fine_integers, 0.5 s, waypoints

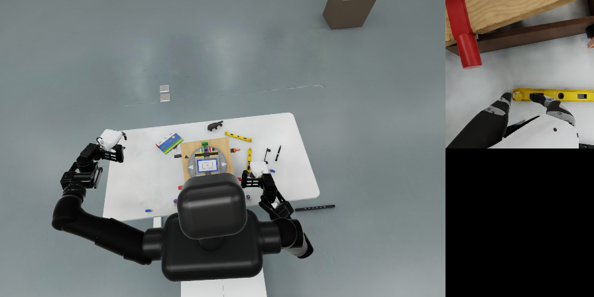R 363 -191 35, 19 37 -91, 98 -17 13, 25, tips -3 143 198, -3 171 212, -19 118 166, -41 123 160, -62 131 156. L 512 416 174, 27 -25 -93, 93 -20 32, 33, tips 13 116 202, 14 169 216, 27 115 170, 49 119 164, 70 124 158. Camera -108 -35 1151, 49 -3 -87, -8 -100 -1
36301,-19104,3512,-22093,-19147,-5885,2518,-327,14316,19759,-280,17132,21156,-1950,11801,16617,-4116,12343,16023,-6244,13100,15606,51185,41571,17427,21833,17048,869,3257,1317,11565,20221,1417,16854,21569,2685,11537,16976,4876,11942,16380,7017,12449,15776

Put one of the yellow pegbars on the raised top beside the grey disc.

36215,-19155,1916,-22110,-19148,-5887,2839,-328,14341,19741,-285,17095,21156,-1948,11800,16610,-4116,12343,16023,-6244,13100,15606,51186,41519,17370,21850,17006,859,3028,1316,11554,20224,1417,16863,21569,2685,11537,16976,4873,11940,16371,7017,12449,15776
